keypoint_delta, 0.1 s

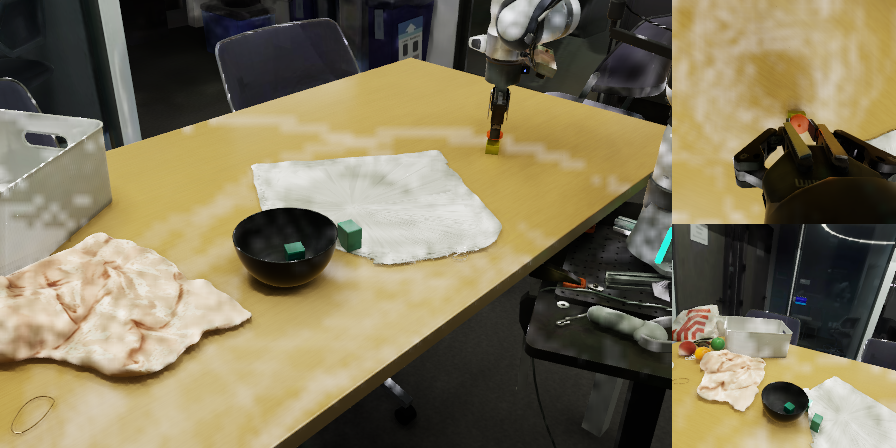R 359 553 1344, 0 100 0, -24 0 -97, 35. Camera 606, 0 51 86, 100 0 0

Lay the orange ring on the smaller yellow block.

R499500499491500466508499533
